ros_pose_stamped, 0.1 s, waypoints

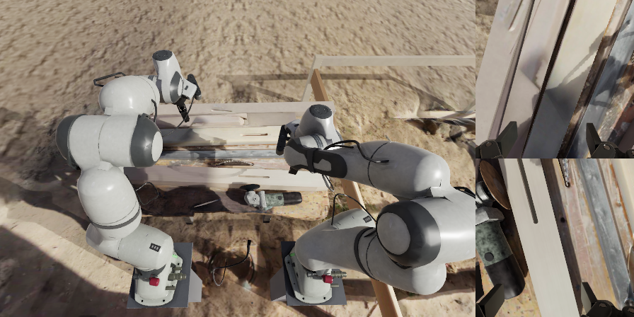R 356 -252 183, 7 6 -100, 96 -28 5, 88. L 614 225 207, 11 -6 -99, -93 -36 -8, 82. Camera -194 -1 1109, 53 -2 -85, -2 -100 1
right_pose: {position: {x: 0.3558, y: -0.2519, z: 0.1827}, orientation: {x: -0.799, y: -0.600, z: -0.045, w: 0.001}}
right_gripper: {position: 0.0878}
left_pose: {position: {x: 0.6143, y: 0.2248, z: 0.2069}, orientation: {x: -0.823, y: 0.565, z: -0.059, w: 0.006}}
left_gripper: {position: 0.0817}

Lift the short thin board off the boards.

right_pose: {position: {x: 0.3607, y: -0.2317, z: 0.0872}, orientation: {x: -0.726, y: -0.688, z: -0.001, w: 0.002}}
left_pose: {position: {x: 0.7026, y: 0.1874, z: 0.1155}, orientation: {x: -0.731, y: 0.683, z: 0.002, w: 0.000}}
